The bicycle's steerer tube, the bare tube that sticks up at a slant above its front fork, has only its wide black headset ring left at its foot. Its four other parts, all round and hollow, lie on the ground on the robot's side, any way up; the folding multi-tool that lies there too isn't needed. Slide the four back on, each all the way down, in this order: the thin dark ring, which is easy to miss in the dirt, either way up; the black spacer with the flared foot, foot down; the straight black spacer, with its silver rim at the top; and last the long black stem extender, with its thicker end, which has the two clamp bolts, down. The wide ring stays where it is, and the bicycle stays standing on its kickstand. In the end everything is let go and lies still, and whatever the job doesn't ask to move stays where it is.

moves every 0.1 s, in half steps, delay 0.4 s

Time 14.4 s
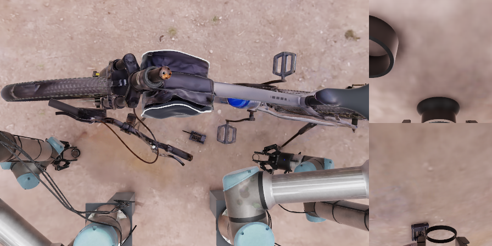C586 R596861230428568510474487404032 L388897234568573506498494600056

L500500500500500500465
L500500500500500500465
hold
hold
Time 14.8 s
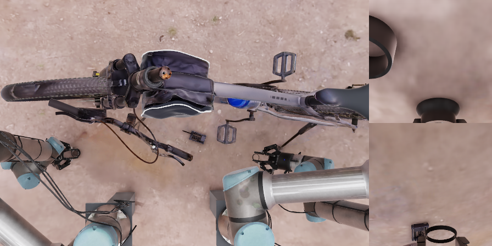C586 R596861230428568510474487404032 L388897234568573506498494600035

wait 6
R499488504498502499490
R497476507496504500490
R488438519491508501490 L500486500
R481406527487514499490 L500474500
R469362540482520497490 L503434503498498499490
R459328550476526495490 L504398506497496501490
R451306558472530494490 L516352513492488499490
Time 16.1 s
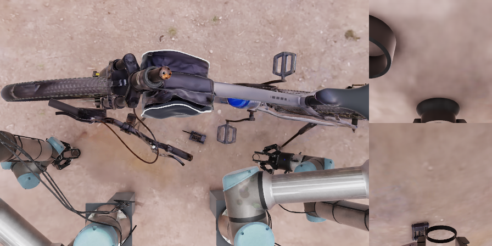C586 R596860231428569510473486405032 L388897235568573506498493600035

R444292562471532491490 L529318520486480499490
R438288564472534489490 L539292526482474497490
R434286564473536487490 L547276529479470498490
R428288564476536484490 L552268531479466498490
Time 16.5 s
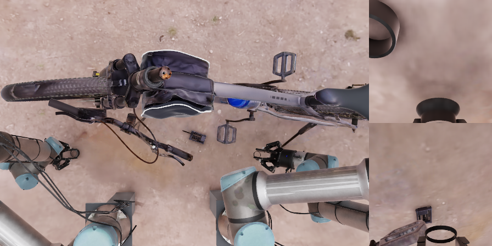C586 R593846235429570511466480408032 L388890235568573506497494600035

R426288563477538482490 L555266530481466499490
R423290560480540479490 L557264529481464499490
R419292559483542476490 L559264530483464500490
R416292555488544476490 L562266528485462500490
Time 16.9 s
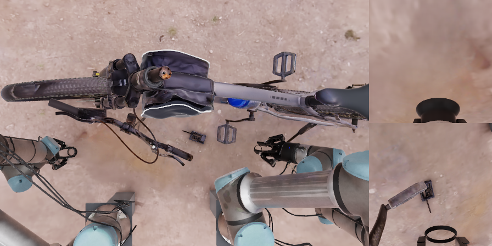C586 R587820243434574512453471417032 L392867237568573507488501599035

R413290552492546476490 L564266529487462501490
R410288549497548475490 L566268528489460502490
R409286546501548475490 L566268528490460503490
R408284543508548475490 L567270531492458503490
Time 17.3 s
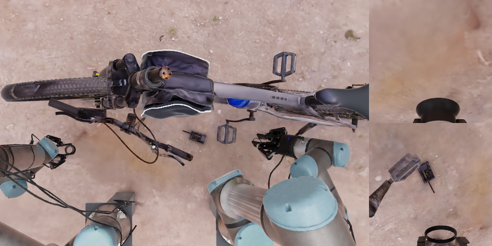C586 R579795251443581515437469429032 L398839241567574511473509596035

R407282541511548477490 L569272531495458502490
R407280539518546481490 L574274535497458503490
R407280539524544483490 L575276538499458502490
R407278541528542489490 L578276541502460501490
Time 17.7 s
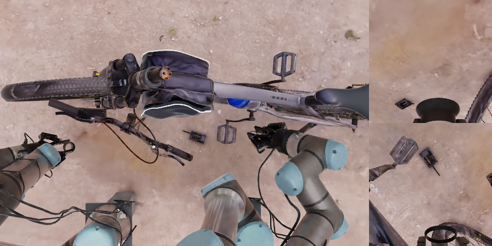C586 R569769257456587523422475443032 L406811245564575518458514590035

R404278542531540493490 L579278546504460500490
R403280544535536499490 L581278547505462498490
R400280547538534502490 L582278547508462497490
R396282547541530510490 L583278545508462497490
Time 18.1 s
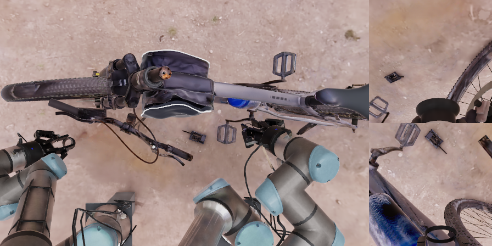C586 R558744262470589535410486459032 L414783250558577527443515581035

R391284548544528513490 L582276547510464495490
R383288547546524520490 L583276545511464494490
R377290546547520523490 L582274543512464492490
R369294545547516529490 L582272538513464490490
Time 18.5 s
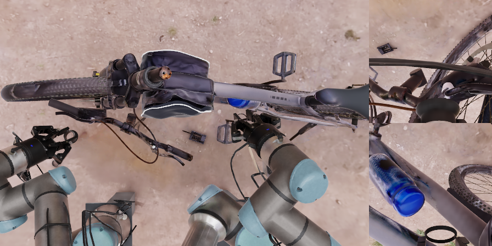C586 R547718268478583551404492472032 L423757256553576538430513570035

R363300543547512533490 L583272535515464489490
R354306544547510540490 L582270532517464485490
R350310544548506542490 L582268528517466483490
R353340541543504543490 L580266525519466479490
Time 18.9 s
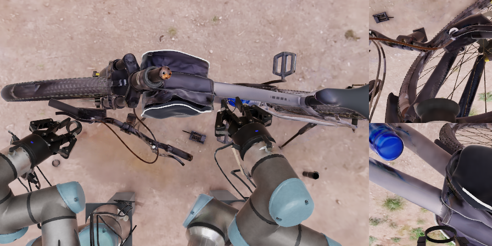C586 R534692274480571568402491481032 L433730262547573548421512560035

R359368537540500541490 L579266522518466475490
R386418528530500533490 L577264522520468471490
R410460521520498525490 L576264521521468469490
R442484512511500515490 L568282518519472469490
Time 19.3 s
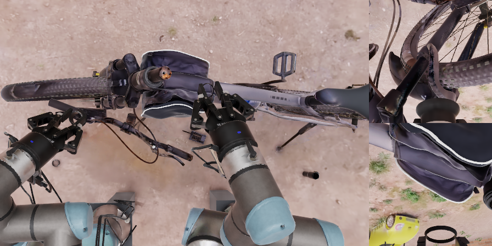C586 R517669280474553581404480482032 L442703266543568560413513548035

R465498508505500508490 L561300513518474471490
R481504503 L548342510514480475490
R490504503 L536378506510486480490
R496502500 L523420502508492486490
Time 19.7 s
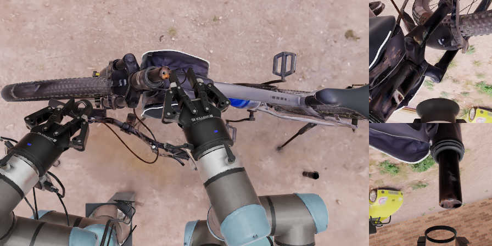C586 R503657284468537587407469479032 L452676270540559570409518537035

L513452501504496491490
L507474498502498494490
L503486499
L503494499
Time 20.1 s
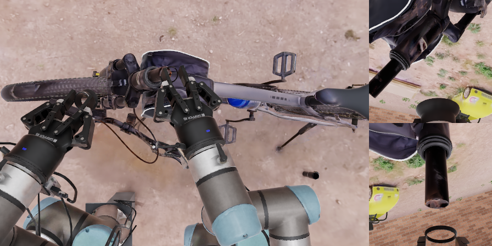C586 R499657284467535588408467478032 L458656271539550577408526530035

L501496498
hold
hold
hold
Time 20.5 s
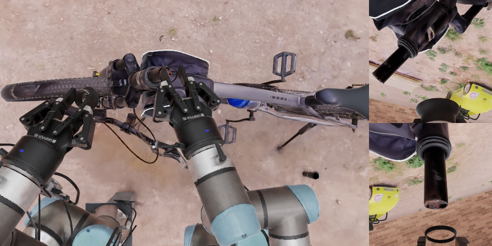C586 R499657284467535588408467479032 L459651271539548578408528529035

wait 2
R499506502
R499512504
R497518503
R496522505
R494524504
R493526506
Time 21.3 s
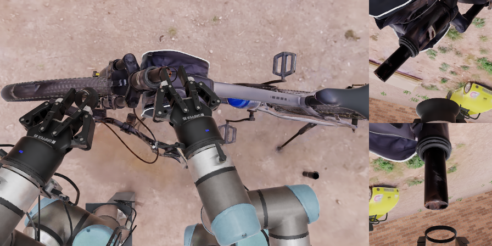C586 R499657284467535588408467479032 L459651271540548578409529529035

R492526505
R492526505
R492524503
R492522503
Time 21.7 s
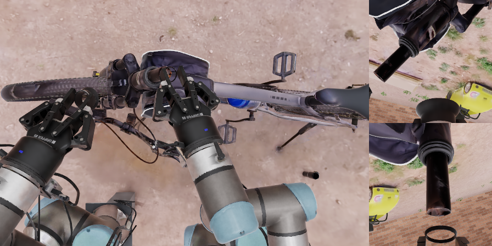C586 R499660285467535588408467479032 L459651271540548578409529529035

R492518503
R492516503
R494512504
R495508507
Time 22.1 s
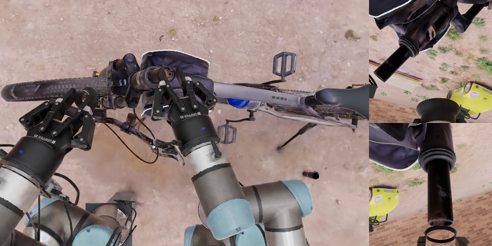C586 R498663285467535588408467479032 L459651271540548578409529529035

R495506507
R497504507
R497502507
R497502507
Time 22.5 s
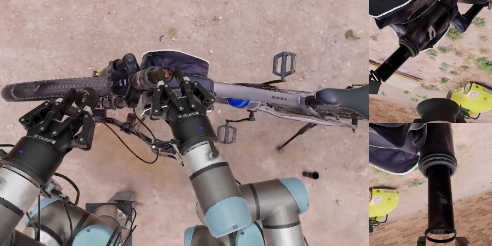C586 R497665286467535588408467479032 L459651271540548578409529529035

R496502505496498499490
R496502505490496498490
R496504505486494497490
R498502506483494495490
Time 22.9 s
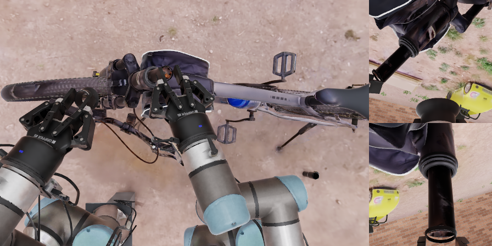C586 R497665286467535588408467479032 L459651271540548578409529529035

R498500506481492495490
R499500504481492495490
R497500503480492496490
R497500503480492496490
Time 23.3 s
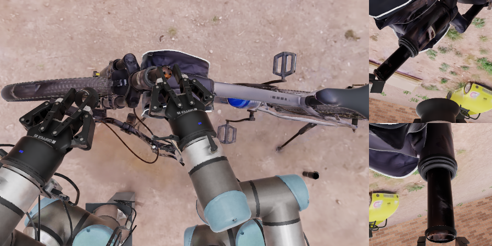C586 R497666287466538586408467478032 L459651271540548578409528529035

R497502501478492496490
R497502501478492496490
R497502501484494496490
R499500502490496498490
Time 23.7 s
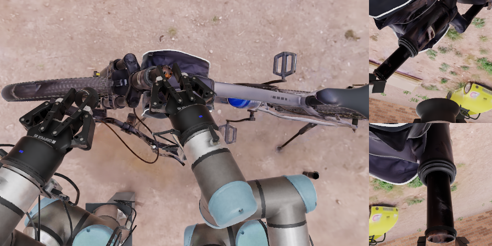C586 R496666287464546581408467478032 L459651271540548578409529529035

hold
hold
hold
hold
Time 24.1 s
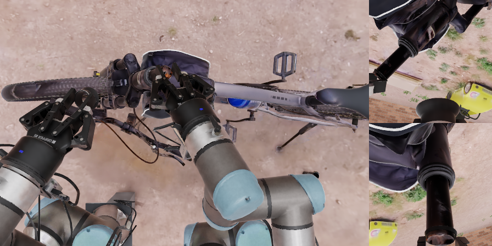C586 R496667287463553576408467478032 L459651271540548578409529529035

hold
hold
hold
R498502499
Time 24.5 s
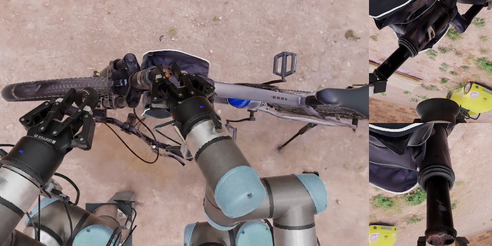C586 R496667288462555575408467478032 L459651271540548578409529529035

R496504499
R494512500
R489522500
R485532500
R482544502
R481550503
R480552503
R480552503
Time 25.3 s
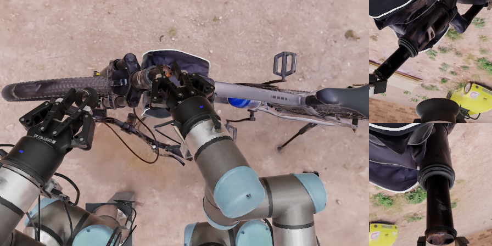C586 R496667288463554575408467478032 L459651271540548578409529529035

R480556503
R480554501
R482548502
R485540500
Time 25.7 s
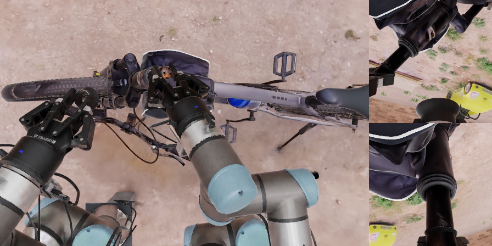C586 R494672289463554576408467478032 L459651271540548578409529529035

R489532500
R492522499
R494516498
R496510499498500499518
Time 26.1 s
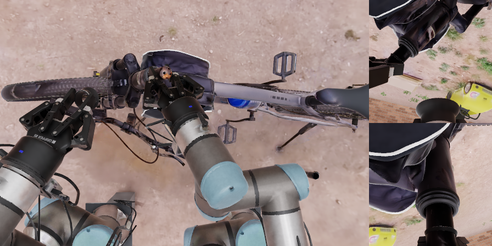C586 R492678289462554575408467478031 L459651271540548578409529529035

R497508497498500499518
R499506497498500499518
R499506497498500499518
R499506497498500499518
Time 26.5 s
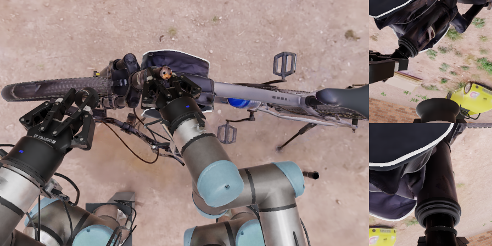C586 R491680289462554575408467478031 L459651271540548578409529529035

R499504497
hold
hold
hold
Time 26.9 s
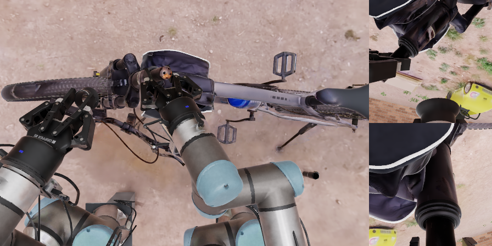C586 R491681289463554575408467478047 L459651271540548578409529529035

hold
hold
hold
hold
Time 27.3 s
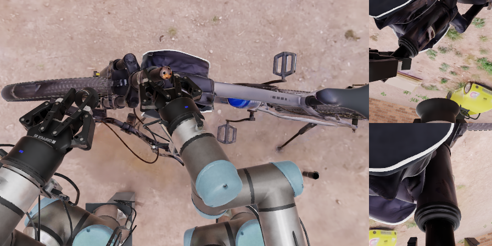C586 R491681289463555575408467478049 L459651271540548578409529529035

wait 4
R506492491
R510484480
R525466452497500501500
R537450427493498502500
R547448418476496508500
R552448415461492513500
R559458433445492519500 L510500506500502504490
R565466450436492527500 L520498510501504509490
R568472473428494536500 L551496522501508524490
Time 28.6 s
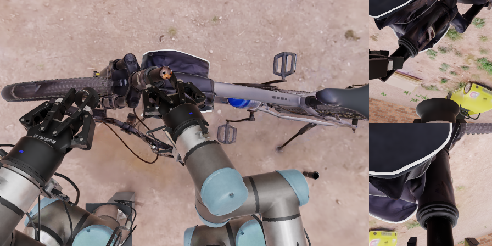C586 R493678284462556574408466479049 L459651271540548578409529529035

R572476492423496543500 L580494531503512537490
R571482517418498552500 L623492544505514558490
R569488538414498556500 L656488550510516573490
R564494557411498564500 L682488552517514588490
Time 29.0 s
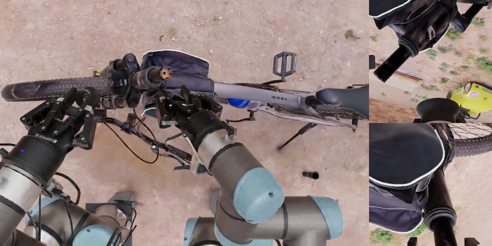C586 R500674276456567560411457484049 L460651272539548578408527529035

R560498573407498569500 L699486550524514597490
R555502586404498574500 L685506542529510595490
R552502593404500576500 L669526536532506590490
R549504599403500578500 L621540526525504568490
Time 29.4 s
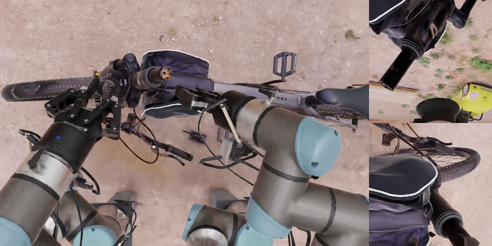C586 R508672277442574534422438500049 L473651277533555577406507534035

R550504603403500578500 L579548518518502548490
R546502597411502573500 L545538511512502528490
R542502591419502565500 L521530506507500516490
R533500575437502553500 L510518502503500508490
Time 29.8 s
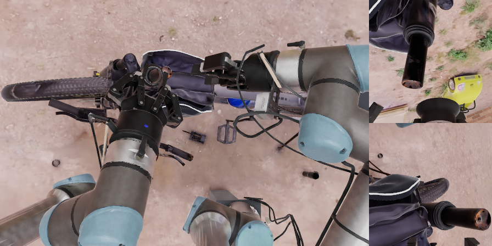C586 R515673286421561506442423528049 L494652283514556582413468537035

R526500560451502539500 L506510500
R517500539469502524500 L504506500
R510500523482500514500 L502504501
R506500513491500507500
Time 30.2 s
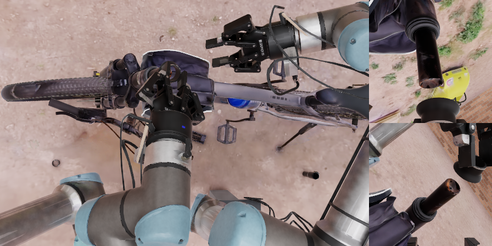C586 R520673298406533487466426557049 L501656284506553585419453535035

R504500506496500505500
R503500503
hold
hold
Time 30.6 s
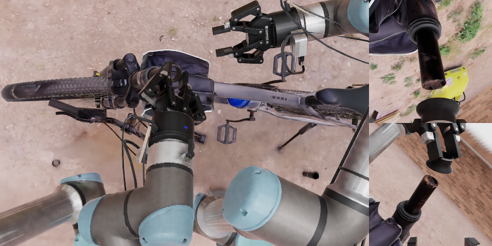C586 R523673303403519484475432569049 L502657285505552585419452535035

hold
hold
hold
hold
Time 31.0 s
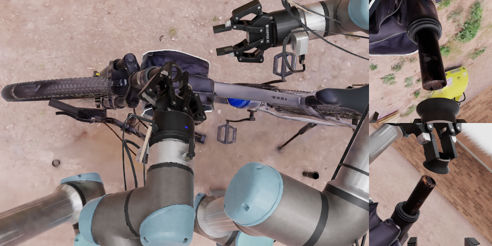C586 R523673304403517484477433570049 L502657285505552585420452535035

L498504499
L496510499
L494516498
L494522498
L494524498
L494524498
L494524498
L494522500
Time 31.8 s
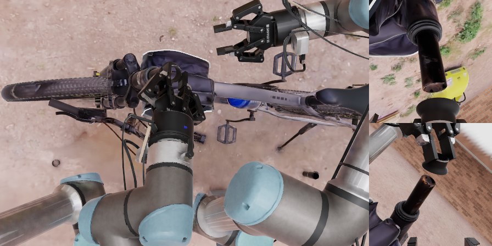C586 R523674304403517484477432570049 L502658285505552585420452535035

L494520500
L493516502
L494512504
L493510506
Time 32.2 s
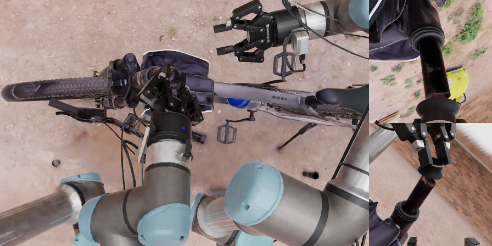C586 R523674304403517484477432570049 L501661284505552585420452535035

L495506507
L497504507
L498504506
L500504506
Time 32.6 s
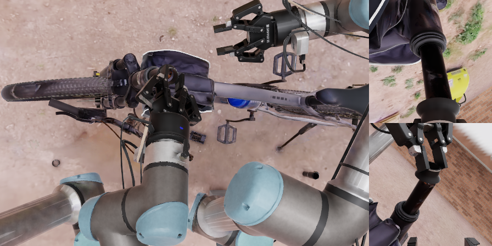C586 R523673304403517484477432570049 L500663285505552585420452535035

L498504506494498500490
L498504506487496499490
L498504506484494498490
L498502506480494496490
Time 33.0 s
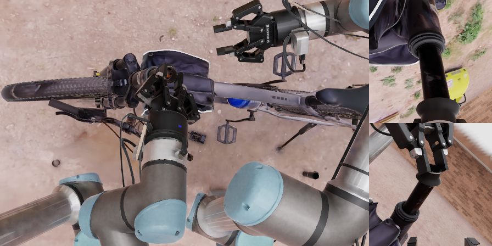C586 R523673304403517484477432570049 L500663285505552585419452535035

L499504504480492496490
L499504504479492494490
L497504503479492494490
L497504503479492494490
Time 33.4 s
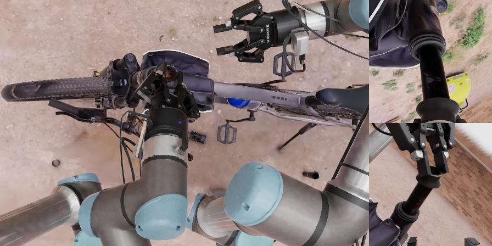C586 R523673304403517484477432570049 L499664286504556582419454536035

L497504503478492496490
L497504501478492496490
L499502502484494496490
L500502500490496498490
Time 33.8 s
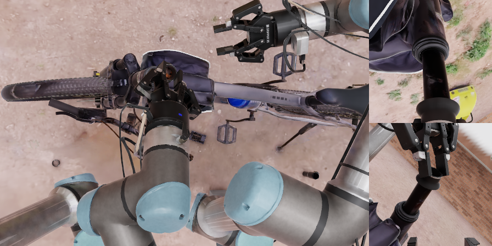C586 R523673304403517484477432570049 L499664287503563578417458537035

L500500500494498498490
hold
hold
hold
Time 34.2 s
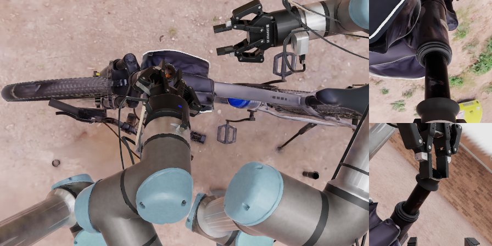C586 R523673304403517484477432570049 L499665287502569573415463538035

hold
hold
hold
L498502499
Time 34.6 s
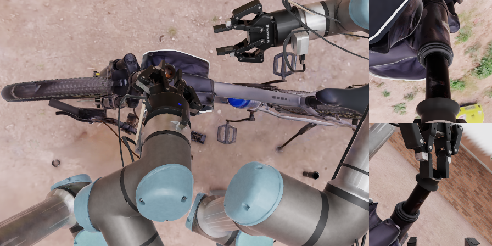C586 R523673304403517484477432570049 L499665287502570571414464538035

L497506501
L493514502
L491522501
L489530502
L486536503
L484542502
L483544504
L483546504
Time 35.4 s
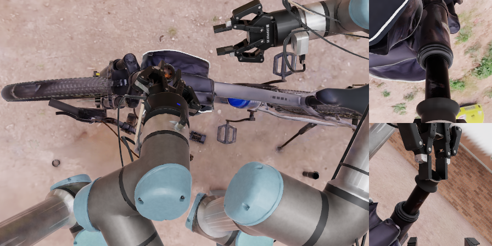C586 R523673304403517484477432570049 L498666287502570571414465538035

L483546504
L483548504
L483546504
L483544504
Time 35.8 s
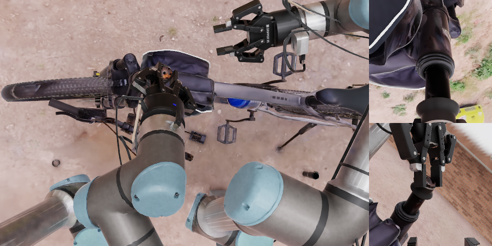C586 R523673304403517484477432570049 L497670287502570571414465538035

L483542504
L486534503
L490526503
L493518502
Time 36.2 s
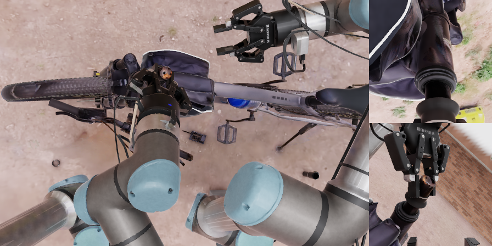C586 R523673304403517484477432570049 L495676288502570571414465538035

L496512500
L496510500
L498506499
hold
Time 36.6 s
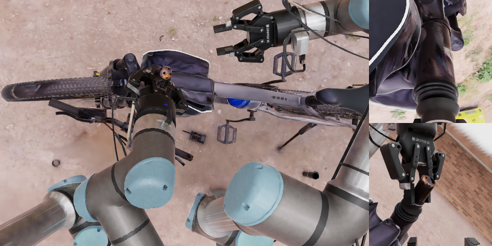C586 R523673304403517484477432570049 L493679288503570571414465538035

hold
hold
hold
hold
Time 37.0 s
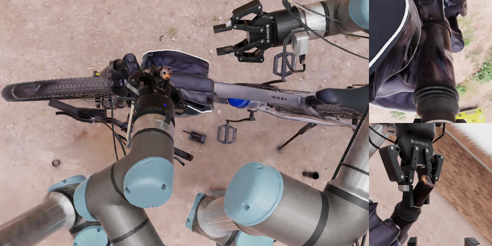C586 R523673304403517484477432570049 L493681288502570571414465538035

hold
L500504500
L497504501
L497506501
L497506501
L497506501
L498504499
L498504499
L498504499
L498504499
L498504499
L498504499
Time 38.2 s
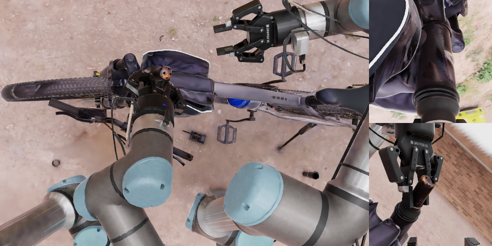C586 R523673304403517484477432570049 L493681288503570571414465538035

L498504499
L498504499
L498504499499500502518
L498504499499500502518
L498504499499500502518
L498504499499500502518
L500502500499500502516
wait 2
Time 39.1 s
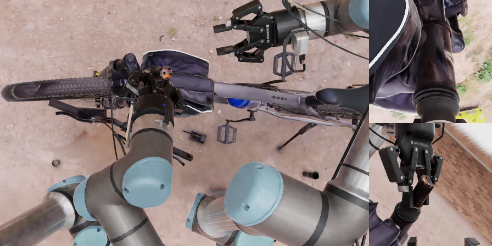C586 R523673304403517484477432570049 L493681288503570571414465538036

hold
hold
hold
hold
